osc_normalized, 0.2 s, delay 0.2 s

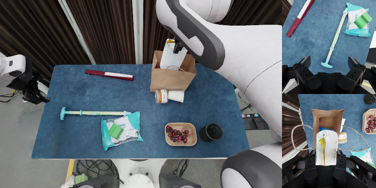R 631 -175 366, 1 1 -100, -99 10 0, 40. L 458 381 282, 6 -32 -95, -95 -32 5, 85. Camera 182 -27 874, 40 1 -91, 0 -100 -1

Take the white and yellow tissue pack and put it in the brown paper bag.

[0.004, 0.004, -0.110, 0.003, -0.009, -0.001, 0.98, 0.000, 0.000, 0.000, 0.000, 0.000, 0.000, -1.00]
